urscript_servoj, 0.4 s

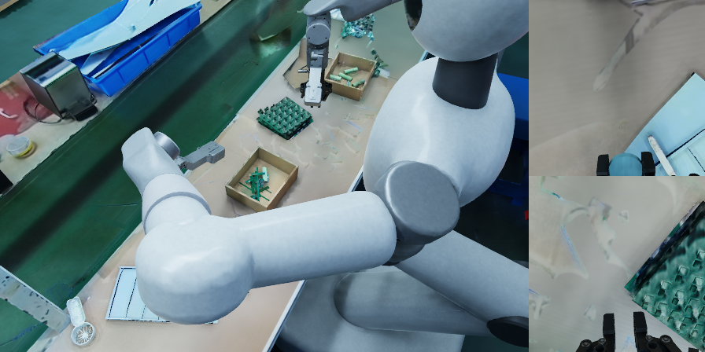R joints 99 64 -119 -111 6 21 72, 328 -273 108, -8 -3 -100, 91 40 -8, 14. L joints -106 44 130 -89 -36 22 -59, 409 234 110, -9 -13 -99, -99 12 7, 24. Camera 33 557 933, 29 -51 -81, -87 -49 0
servoj([1.7243, 1.1233, -2.0721, -1.9407, 0.1015, 0.3682, 1.2521]) # right
rq_move(204) # right
servoj([-1.8433, 0.7739, 2.2659, -1.5573, -0.6270, 0.3781, -1.0357]) # left
rq_move(168) # left

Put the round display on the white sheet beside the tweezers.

servoj([1.6619, 0.7786, -1.9888, -1.9287, 0.2373, 0.6244, 1.1701]) # right
rq_move(208) # right
servoj([-1.8114, 0.9596, 2.2264, -1.5213, -0.6167, 0.6531, -0.9903]) # left
rq_move(184) # left
